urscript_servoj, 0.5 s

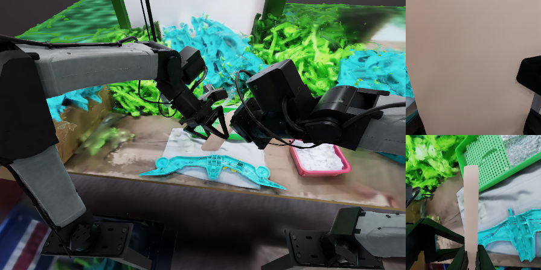R joints 52 67 53 -31 13 80, 236 -64 201, 60 42 -68, -30 -67 -67, 9. L joints -38 104 85 -59 45 -5, 225 -14 172, -31 -65 -69, -48 -52 70, 78. Camera -96 2 553, 64 3 -76, 4 -100 -1
servoj([0.9087, 1.1701, 0.9299, -0.5378, 0.2202, 1.3933]) # right
rq_move(232) # right
servoj([-0.6603, 1.8122, 1.4874, -1.0262, 0.7797, -0.0893]) # left
rq_move(52) # left

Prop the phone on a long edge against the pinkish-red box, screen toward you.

servoj([0.9101, 1.1767, 0.9363, -0.5435, 0.2280, 1.4019]) # right
rq_move(255) # right
servoj([-0.6608, 1.8146, 1.4906, -1.0234, 0.7796, -0.0898]) # left
rq_move(0) # left
